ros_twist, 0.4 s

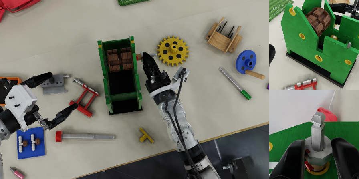R 404 -70 120, 99 14 1, 1 0 -100, 25. L 341 151 228, 39 -86 -32, -91 -41 0, 81. Camera 149 32 835, 24 -7 -97, -27 -96 0

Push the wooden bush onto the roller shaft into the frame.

right_twist: {linear: {x: 0.004, y: 0.000, z: 0.003}, angular: {x: 0.10, y: 0.70, z: 0.01}}
right_gripper: {position: 0.000}
left_twist: {linear: {x: 0.000, y: 0.000, z: 0.000}, angular: {x: 0.00, y: 0.00, z: 0.00}}
left_gripper: {position: 0.082}
